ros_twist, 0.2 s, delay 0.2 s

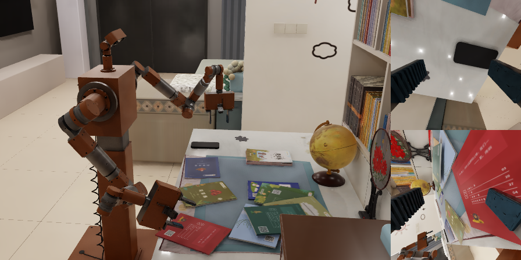R 403 -456 87, 76 41 -50, -44 -24 -87, 88. L 468 411 153, 1 0 -100, -97 -26 -1, 88. Base. Head 0 52. Camera 585 -1723 877, -11 93 -34, 99 11 0

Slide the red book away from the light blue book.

right_twist: {linear: {x: 0.023, y: -0.002, z: 0.002}, angular: {x: -0.01, y: 0.03, z: 0.03}}
right_gripper: {position: 0.088}
left_twist: {linear: {x: 0.000, y: 0.000, z: 0.000}, angular: {x: 0.00, y: 0.00, z: 0.00}}
left_gripper: {position: 0.088}
cmd_vel: {linear: {x: 0.000, y: 0.000}, angular: {z: 0.00}}
head: {pan: 0.00, tilt: 0.00}
